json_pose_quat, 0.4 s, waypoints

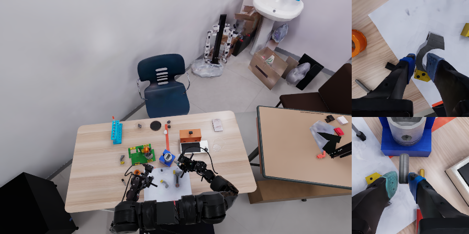R 294 -63 60, 39 59 -71, 83 -56 0, 12. L 217 134 47, 21 -15 -97, -51 -86 2, 12. Camera -42 -37 1251, 50 -3 -87, -11 -99 -2
{"right": {"position": [0.294, -0.063, 0.060], "rotation": [0.181, -0.817, -0.433, -0.336], "gripper": 0.012}, "left": {"position": [0.217, 0.134, 0.047], "rotation": [0.043, 0.956, -0.263, 0.121], "gripper": 0.012}}

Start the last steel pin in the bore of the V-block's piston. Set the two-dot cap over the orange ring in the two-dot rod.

{"right": {"position": [0.307, -0.052, 0.060], "rotation": [0.179, -0.817, -0.429, -0.341], "gripper": 0.000}, "left": {"position": [0.240, 0.146, 0.046], "rotation": [0.052, 0.906, -0.403, 0.116], "gripper": 0.000}}
